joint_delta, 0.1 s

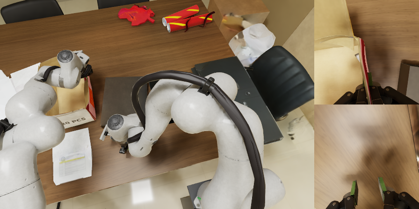R joints 6 40 31 -129 -52 155 18, 363 48 50, 0 0 -100, 90 -44 0, 45. L joints 6 66 -17 -63 31 147 -24, 850 231 118, 37 3 -93, 7 -100 0, 4. Camera 53 -45 1070, 45 -11 -88, -24 -97 0

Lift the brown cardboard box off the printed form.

R500500500500500500501501 L499500501498500503500537
